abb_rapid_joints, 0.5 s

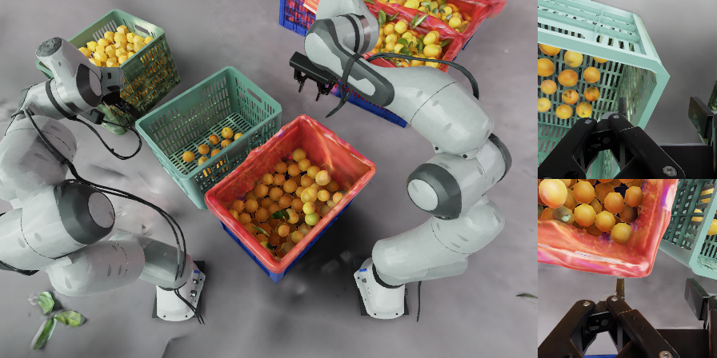R joints -1 6 30 -87 3 93 62, 516 -96 464, -2 11 -99, 54 84 8, 60. L joints -19 -17 36 -123 1 120 50, 511 536 379, 23 -10 -97, 53 85 4, 62. Camera -171 46 1163, 46 -1 -89, -1 -100 0
T_ROB_R: MoveAbsJ [-1.3,5.5,29.7,-87.0,3.3,93.4,61.8], vmax, fine, tool0;
T_ROB_R: g_MoveTo 60.2;
T_ROB_L: MoveAbsJ [-19.3,-16.9,36.3,-123.3,0.7,120.5,50.0], vmax, fine, tool0;
T_ROB_L: g_MoveTo 61.6;

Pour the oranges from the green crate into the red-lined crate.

T_ROB_R: MoveAbsJ [3.5,18.7,30.3,-77.9,2.0,93.4,72.1], vmax, fine, tool0;
T_ROB_R: g_MoveTo 60.9;
T_ROB_L: MoveAbsJ [-22.0,-8.8,38.5,-118.2,-3.6,118.8,57.6], vmax, fine, tool0;
T_ROB_L: g_MoveTo 61.2;
